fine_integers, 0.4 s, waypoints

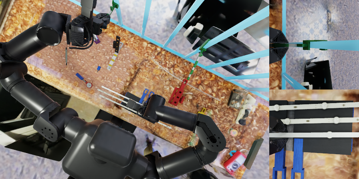R 210 -106 28, 0 0 -100, 99 10 0, 11. L 533 343 307, 70 6 -71, 8 -100 -1, 8. Camera 295 32 996, -1 -1 -100, 52 -86 0
21011,-10552,2790,21012,23324,1,1080,53302,34319,30720,-28715,-1080,-11699,812

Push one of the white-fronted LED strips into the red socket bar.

21018,-10558,2787,21001,23320,-10,0,53204,34244,30234,-28537,-1139,-12281,0
